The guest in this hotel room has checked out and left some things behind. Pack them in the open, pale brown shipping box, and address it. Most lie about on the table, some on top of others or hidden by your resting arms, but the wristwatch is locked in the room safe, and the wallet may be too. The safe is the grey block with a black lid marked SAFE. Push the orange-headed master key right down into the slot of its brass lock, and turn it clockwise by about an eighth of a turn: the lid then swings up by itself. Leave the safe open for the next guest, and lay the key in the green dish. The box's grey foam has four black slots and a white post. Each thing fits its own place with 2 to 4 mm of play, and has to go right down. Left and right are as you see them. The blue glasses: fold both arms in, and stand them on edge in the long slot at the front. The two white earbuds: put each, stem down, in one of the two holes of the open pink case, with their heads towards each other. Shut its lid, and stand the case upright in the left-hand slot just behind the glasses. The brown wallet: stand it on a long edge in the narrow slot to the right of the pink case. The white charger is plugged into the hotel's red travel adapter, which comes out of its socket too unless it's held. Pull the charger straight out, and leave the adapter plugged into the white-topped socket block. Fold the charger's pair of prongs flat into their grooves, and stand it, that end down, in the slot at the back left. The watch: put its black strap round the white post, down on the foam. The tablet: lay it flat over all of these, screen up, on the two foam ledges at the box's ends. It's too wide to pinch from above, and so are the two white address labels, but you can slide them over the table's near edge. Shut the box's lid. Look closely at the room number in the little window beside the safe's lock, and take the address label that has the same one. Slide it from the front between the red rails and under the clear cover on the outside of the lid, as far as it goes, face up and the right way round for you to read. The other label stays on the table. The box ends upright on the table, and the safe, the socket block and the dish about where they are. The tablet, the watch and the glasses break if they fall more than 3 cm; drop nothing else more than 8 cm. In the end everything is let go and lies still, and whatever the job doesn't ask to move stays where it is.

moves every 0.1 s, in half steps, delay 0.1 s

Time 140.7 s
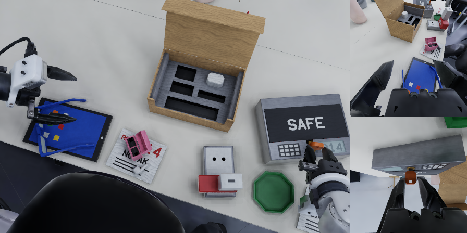C572 R571650283518562577402501521023e563592213 L455644303582557506512493401082e413622257

R495506498495540504490
R495506498496540506490
R495506498496540506490
R495506498496538506490
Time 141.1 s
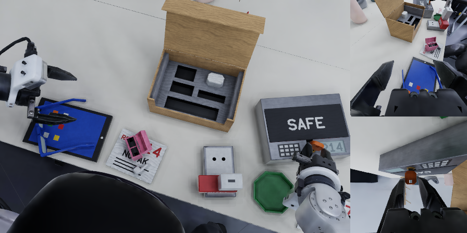C572 R571650283535563569410501544023e563594216 L455644303582557506512493401082e413622257

R495504498496538506490
R495504498498538505490
R495506498497524503490
R495504498499512503490
